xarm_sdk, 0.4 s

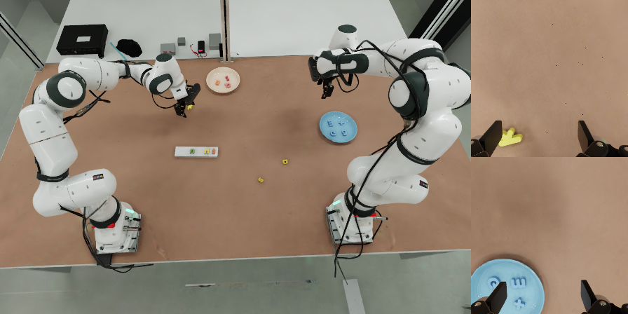R 548 -461 183, -1 0 -100, 100 3 -1, 89. L 557 220 49, -8 -15 -99, -89 46 0, 89. Camera -311 2 1197, 45 -2 -89, -4 -100 0
right.set_servo_cartesian([548.1, -461.0, 182.7, -179.6, -0.3, 91.5])
right.set_gripper_position(848)
left.set_servo_cartesian([556.8, 220.1, 48.5, -180.0, -9.8, -117.1])
left.set_gripper_position(850)

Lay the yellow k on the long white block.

right.set_servo_cartesian([548.1, -461.2, 182.7, -179.6, -0.3, 91.5])
left.set_servo_cartesian([599.9, 225.3, 33.2, -180.3, -2.6, -107.0])
